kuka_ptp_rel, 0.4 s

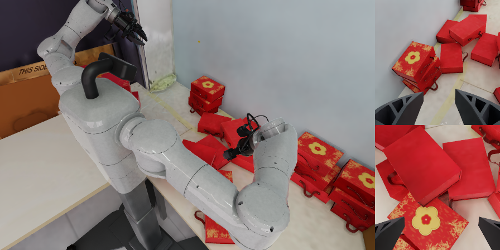R joints 0 2 -11 -108 38 24 68, 323 -291 274, 6 55 -84, 95 -28 -12, 78. L joints -3 -11 -25 -75 -34 24 -89, 455 370 523, 41 -61 -68, -90 -40 -18, 43. Camera -213 -501 980, 54 47 -70, 65 -76 0

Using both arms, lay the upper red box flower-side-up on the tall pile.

R: PTP_REL {A1 -2.55, A2 -23.37, A3 -2.80, A4 15.70, A5 -5.35, A6 -7.58, A7 10.01}
R: GRIP(61.7)
L: PTP_REL {A1 -4.59, A2 -6.75, A3 6.07, A4 -3.37, A5 -0.29, A6 -3.61, A7 0.07}
L: GRIP(16.2)
